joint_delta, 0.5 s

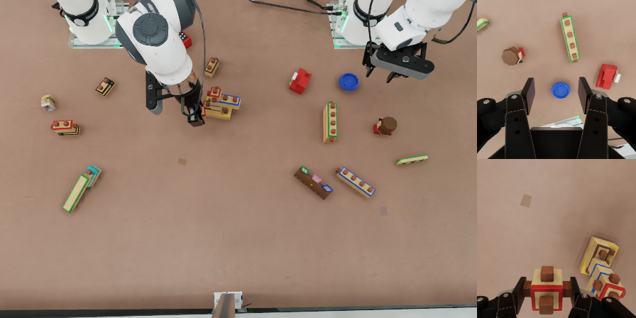R joints 32 15 10 -111 5 133 124, 463 -77 210, 1 15 -99, -100 -8 -3, 54. L joints -72 -35 48 -133 27 106 -18, 414 405 332, 0 0 -100, -35 -94 -1, 52. Camera 885 16 1050, -32 2 -95, 1 100 2

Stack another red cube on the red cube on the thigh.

R536422520409538559637459 L500500500500500500500499
